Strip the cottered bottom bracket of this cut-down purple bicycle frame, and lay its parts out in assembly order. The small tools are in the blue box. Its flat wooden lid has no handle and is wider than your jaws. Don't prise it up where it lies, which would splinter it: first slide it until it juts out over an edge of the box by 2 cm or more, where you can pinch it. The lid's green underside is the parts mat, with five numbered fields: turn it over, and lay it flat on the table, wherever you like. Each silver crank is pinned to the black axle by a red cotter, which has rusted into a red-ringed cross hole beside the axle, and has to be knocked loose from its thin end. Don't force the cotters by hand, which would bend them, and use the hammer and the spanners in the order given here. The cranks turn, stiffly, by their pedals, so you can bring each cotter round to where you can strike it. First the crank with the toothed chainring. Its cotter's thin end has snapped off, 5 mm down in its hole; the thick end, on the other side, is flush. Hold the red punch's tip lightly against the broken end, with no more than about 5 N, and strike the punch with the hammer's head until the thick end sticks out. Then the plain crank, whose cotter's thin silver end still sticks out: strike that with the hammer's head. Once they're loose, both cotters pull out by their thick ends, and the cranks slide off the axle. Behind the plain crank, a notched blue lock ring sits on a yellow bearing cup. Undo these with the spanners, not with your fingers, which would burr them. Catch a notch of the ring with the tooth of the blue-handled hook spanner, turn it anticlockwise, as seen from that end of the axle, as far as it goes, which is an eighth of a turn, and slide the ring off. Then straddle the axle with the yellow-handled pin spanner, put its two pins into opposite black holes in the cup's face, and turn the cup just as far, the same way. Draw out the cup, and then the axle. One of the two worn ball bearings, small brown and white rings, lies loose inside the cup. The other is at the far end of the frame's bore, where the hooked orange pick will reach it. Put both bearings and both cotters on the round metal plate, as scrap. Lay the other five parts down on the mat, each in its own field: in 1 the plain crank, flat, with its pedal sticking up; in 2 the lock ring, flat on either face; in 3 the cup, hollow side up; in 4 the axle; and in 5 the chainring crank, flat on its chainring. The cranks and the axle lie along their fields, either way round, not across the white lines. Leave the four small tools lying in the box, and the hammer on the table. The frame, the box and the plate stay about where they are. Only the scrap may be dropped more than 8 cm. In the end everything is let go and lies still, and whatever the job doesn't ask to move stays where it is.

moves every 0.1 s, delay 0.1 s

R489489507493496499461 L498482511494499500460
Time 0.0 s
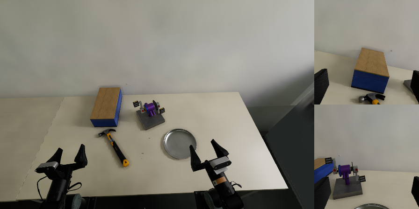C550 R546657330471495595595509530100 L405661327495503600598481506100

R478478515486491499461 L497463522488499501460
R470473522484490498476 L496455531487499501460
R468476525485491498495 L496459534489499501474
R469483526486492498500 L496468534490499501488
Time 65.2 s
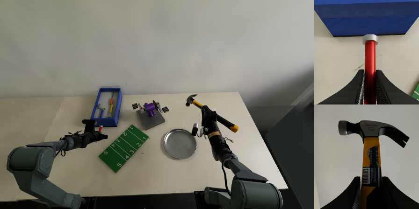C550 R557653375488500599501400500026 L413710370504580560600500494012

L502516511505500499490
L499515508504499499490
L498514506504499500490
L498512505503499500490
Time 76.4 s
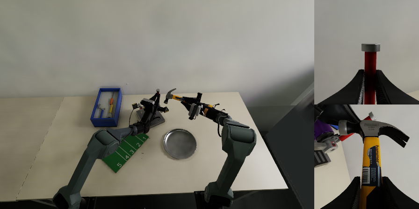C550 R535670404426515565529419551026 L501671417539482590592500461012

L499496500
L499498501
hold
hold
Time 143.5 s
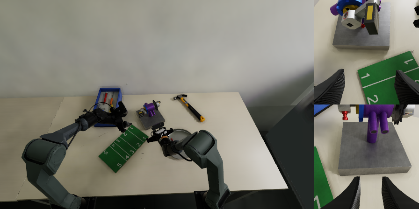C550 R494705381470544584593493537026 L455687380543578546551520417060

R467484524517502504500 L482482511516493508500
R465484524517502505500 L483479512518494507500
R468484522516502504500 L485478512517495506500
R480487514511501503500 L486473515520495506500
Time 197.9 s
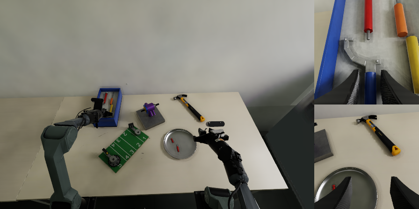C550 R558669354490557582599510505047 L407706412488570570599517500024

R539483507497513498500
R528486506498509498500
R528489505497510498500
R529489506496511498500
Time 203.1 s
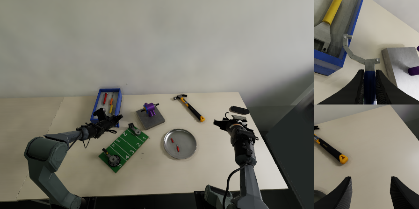C550 R587659358525565572594502466047 L440695389526560575579442519013

L558488492508496474490
L563492491508498474490
L563495492508497475490
L562498493507496475490
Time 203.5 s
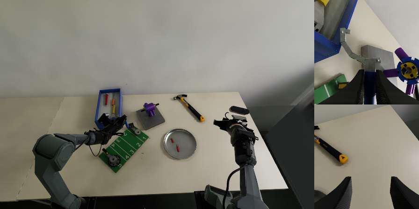C550 R587659358525565572594502466047 L453695387532549581562425521012

L553498499508493475490
L547492506510490474490
L548488511512489474490
L548484513513490474490
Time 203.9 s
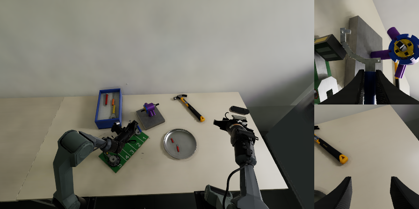C550 R587659358525565572594502466047 L471703384535537586539411522012

L536482511511493480490
L532481510511494482490
L531481510512495483490
L531481509512495483490
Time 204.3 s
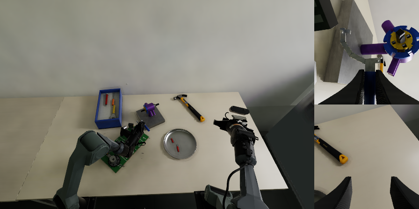C550 R587659358525565572594502466047 L480705386533526591523404519012

L526481507510496486490
L518476510508498489490
L513472513507499492490
L511471515506500494490
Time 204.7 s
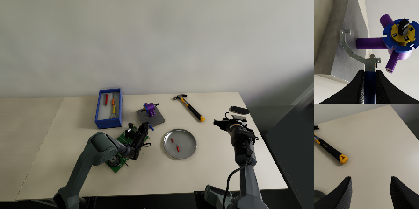C550 R587659358525565572594502466047 L484705388532519593514402515012

L512472515506500495490
L511474515505500496490
L511474515505500496490
L510476513505500497490
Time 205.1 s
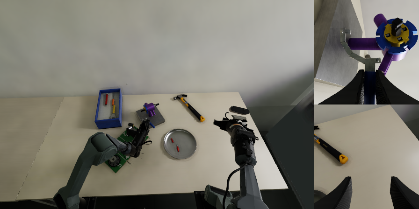C550 R587659358525565572594502466047 L486703390532518593513402514012

L508477510505500497490
L508478508505500497490
L507479507505500496490
L507479507505500496490
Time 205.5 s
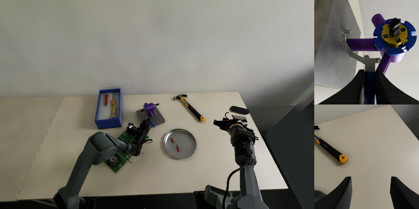C550 R587659358525565572594502466047 L486703391531518593513402514012

L508479507505501496490
L506482506504500497490
L504486503503500498490
L502490501
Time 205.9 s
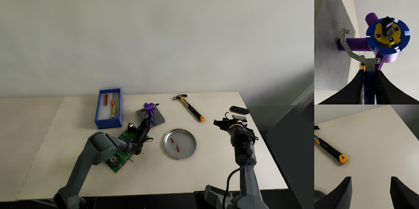C550 R587659358525565572594502466047 L487700393532515594511401512012

L501493500
L501495500
L501497500
hold
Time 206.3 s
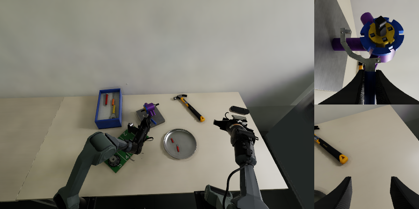C550 R587659358525565572594502466047 L488698393532514594511401511012

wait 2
L502497488500502503490
L505494475501503506490
L505495466501504509490
L506497461500505511490
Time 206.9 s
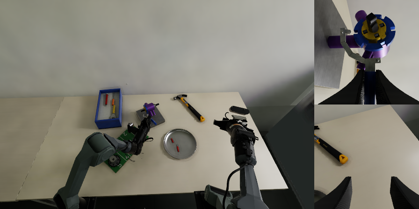C550 R587659358525565572594502466047 L488696390533513593514401509012

L504503468500507515490
L501508476500508520490
L500513481500510523490
L502517480500511525490
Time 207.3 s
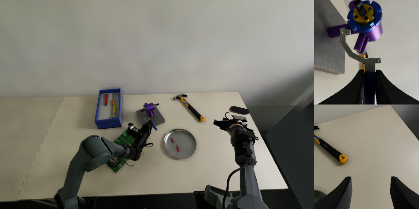C550 R587659358525565572594502466047 L490694381537517591530405505012

L503517479500512525490
L503517479500512525490
L503517479500512525490
L503517479500512525490
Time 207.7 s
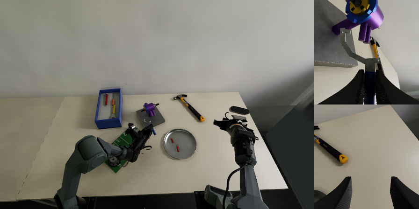C550 R587659358525565572594502466047 L490696376543526586556417498012

L502517479499512525490
L501517479499512525490
L501517479499512525490
L501518478499512525490
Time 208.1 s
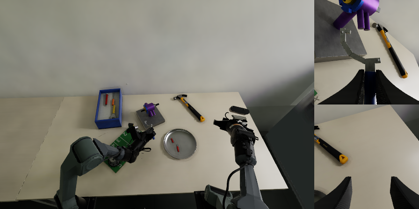C550 R587659358525565572594502466047 L491699371546537581574434488012

L500518478499511525490
L499517479499511525490
L499517479499511525490
L498517479499511524490
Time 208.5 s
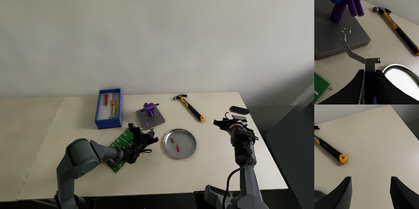C550 R587659358525565572594502466047 L492701366545546577585453478012

L499517479499510524490
L499516479499510524490
L500515479499511524490
L501512480500511523490
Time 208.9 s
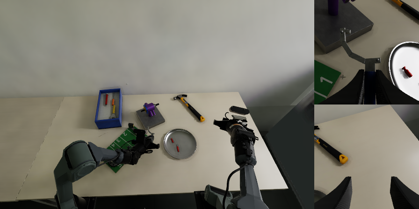C550 R587659358525565572594502466047 L491705360539558571592480465012

L501511481500511523490
L502511481499511523490
L502512480499511523490
L502513480499511523490
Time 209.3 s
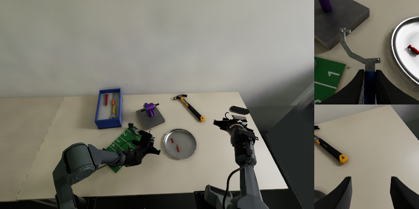C550 R587659358525565572594502466047 L491706356531566568589505454012

L502521484498508515490
L502528490498505507490
L501527494498501502490
L500527495
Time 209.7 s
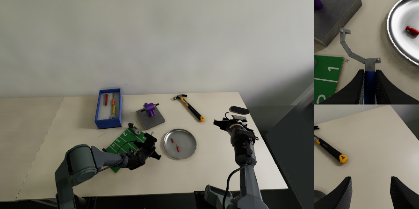C550 R587659358525565572594502466047 L492711353528569566584515448012

L498525495
L498525495
L497522495
L497521494
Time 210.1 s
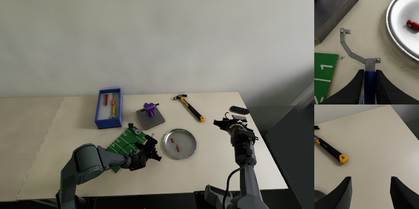C550 R587659358525565572594502466047 L492715353528569567584515448012

L497520494498500502490
L496519494498500502490
L496519494498500502490
L497519494498501502490
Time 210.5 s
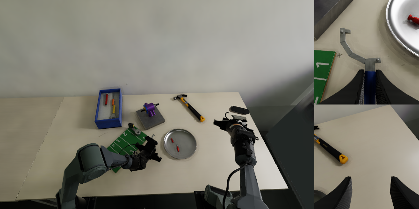C550 R587659358525565572594502466047 L493718353528569567584515449012

L496519494497500502490
L496516494497500502490
L496514494
L496513495
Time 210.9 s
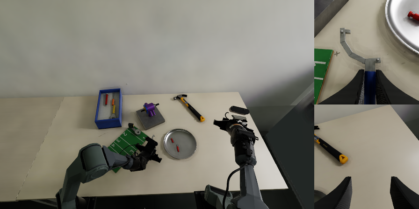C550 R587659358525565572594502466047 L493719353528569567584515448012

L496513495
L496513495
L496513494
L496513495
L496512495
L496512494498500502514
L496512494497500502512
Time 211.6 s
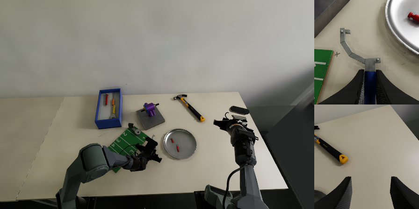C550 R587659358525565572594502466047 L493719353528569567584515449014

L496513493497500502508
L498507493
L500502495
L501501496
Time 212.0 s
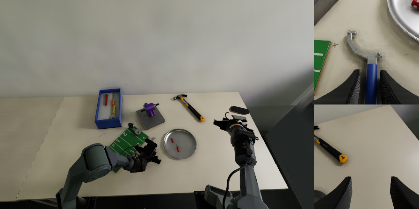C550 R587659358525565572594502466047 L491723352527571566584516449023

L501501497
L500500497
L500500497
L500501497
L500501497
L500500498
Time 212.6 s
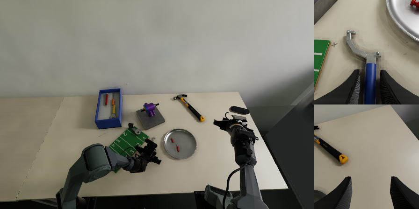C550 R587659358525565572594502466047 L492723351527570566584516449023

hold
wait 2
L500501499501503502477
L500502499501504503477
L500501500501503503488
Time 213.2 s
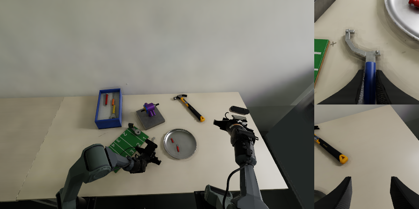C550 R587659358525565572594502466047 L492723351527570566583517447013

L500501501501502502488
L499501501500501501488
hold
hold
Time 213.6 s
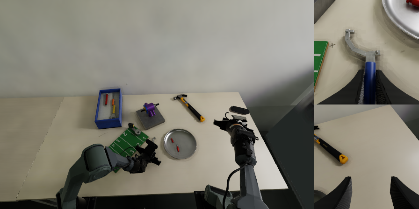C550 R587659358525565572594502466047 L492723351528570566582518446013

L499491500
L499480500
L500471500
L501464503
L504466502501495490490
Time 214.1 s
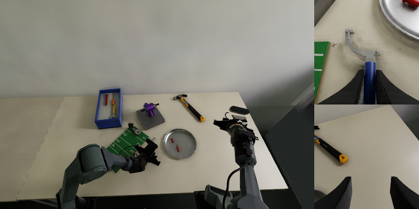C550 R587659358525565572594502466047 L491718349527572563580519444012

L508470500500491483490
L510475500499488478490
L510476501499488476490
L508475505500488475490
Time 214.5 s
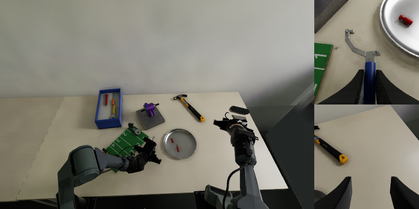C550 R587659358525565572594502466047 L493714348532570564586506450012

L507474509501487475490
L506474512501486475490
L505474515501486475490
L504475516502486474490
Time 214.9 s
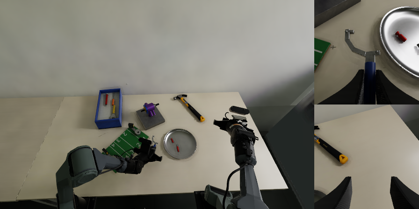C550 R587659358525565572594502466047 L494710348539563567591482464012

L503475517502487474490
L502476519502487474490
L501478520501487475490
L500480522501486475490
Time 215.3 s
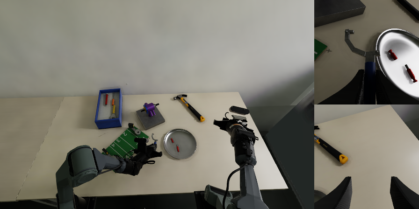C550 R587659358525565572594502466047 L496706351545553572588459476012

L499483523501487475490
L498484525501487475490
L497484526501487475490
L496484527501487475490
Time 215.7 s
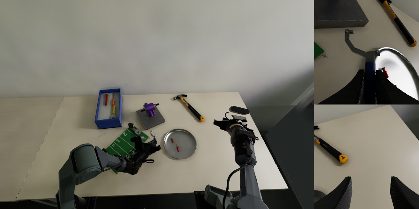C550 R587659358525565572594502466047 L495704356546546576580441487012

L496484528501487475490
L496483531501487475490
L497482533502488474490
L497481535503488474490
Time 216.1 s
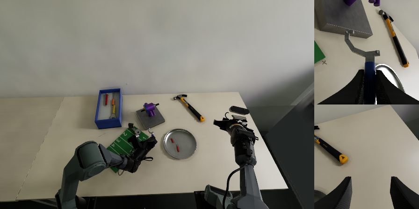C550 R587659358525565572594502466047 L493704363544537582563422502012

L496482536503488474490
L495482537503487474490
L494483538502487474490
L493484539502488475490
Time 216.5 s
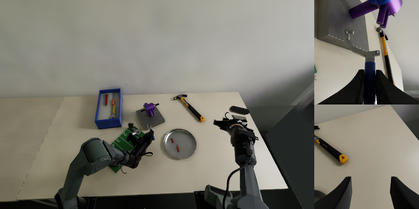C550 R587659358525565572594502466047 L491703373540528587541409510012

L492485538503489477490
L493485532504491482490
L496484528504493485490
L499483525504495488490
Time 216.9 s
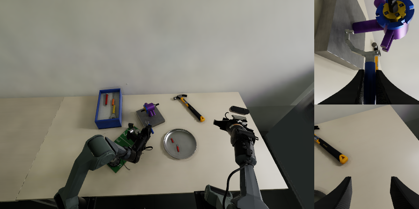C550 R587659358525565572594502466047 L488704381535523591523404515012

L499483520504496491490
L500483518504496492490
L500485516504497493490
L500485516504497493490
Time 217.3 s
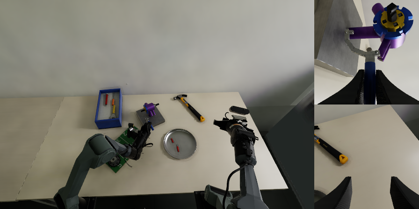C550 R587659358525565572594502466047 L488702385534520592516402515012

L499487515503497494490
L501486515503497495490
L503485514503498496490
L502486513503498497490
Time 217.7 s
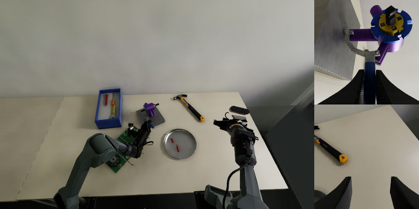C550 R587659358525565572594502466047 L489701388534519592513402515012

L500487511504498497490
L498488510504498498490
L498488509504498498490
L498488509504498498490
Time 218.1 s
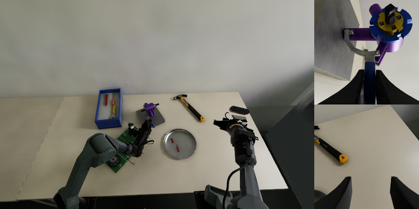C550 R587659358525565572594502466047 L489701388534519592513402516012

L499488508504498498490
L499489507503498498490
L499492504502499498490
L498495503
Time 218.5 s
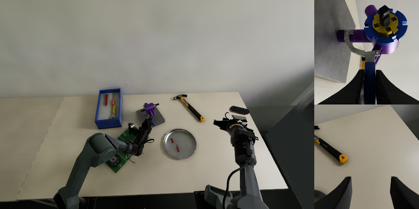C550 R587659358525565572594502466047 L489699390533517593512402514012

L498496501
L499497501
L500498500
hold
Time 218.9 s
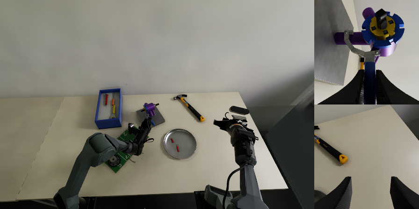C550 R587659358525565572594502466047 L489698390533516593511401513012

hold
L501496501501500500490
L501494503
L501493504
L501492504
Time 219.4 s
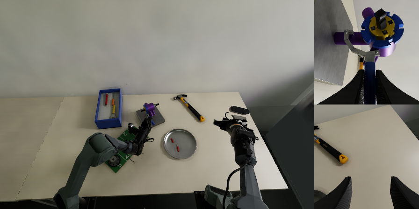C550 R587659358525565572594502466047 L489698391532516593510401513012

L502493504501501501490
L502493504
L502495502
L503497501
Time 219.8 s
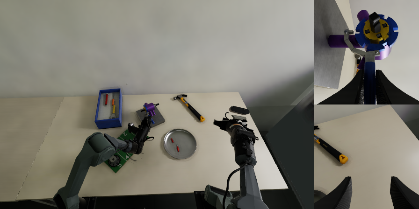C550 R587659358525565572594502466047 L488696392532514594510401512012

L504498500
L504498499
L503499499
L503499499
L503499499
